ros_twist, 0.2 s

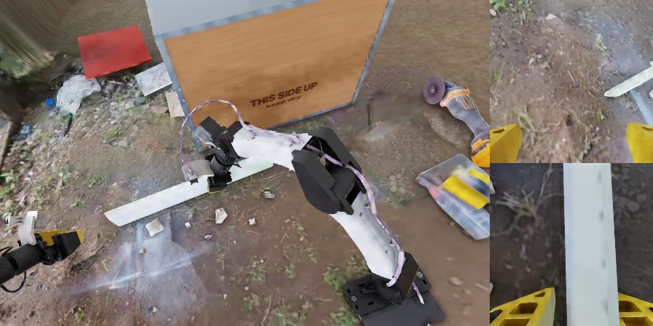R 411 42 59, 5 52 -85, 99 8 11, 27. L 364 443 94, 61 -48 -63, -39 -87 28, 73. Camera 5 -17 708, 56 -9 -82, -29 -95 -9

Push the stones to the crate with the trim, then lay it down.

right_twist: {linear: {x: -0.013, y: -0.002, z: -0.011}, angular: {x: 0.00, y: 0.06, z: -0.02}}
right_gripper: {position: 0.020}
left_twist: {linear: {x: -0.043, y: -0.024, z: 0.155}, angular: {x: 0.01, y: -0.01, z: 0.09}}
left_gripper: {position: 0.082}
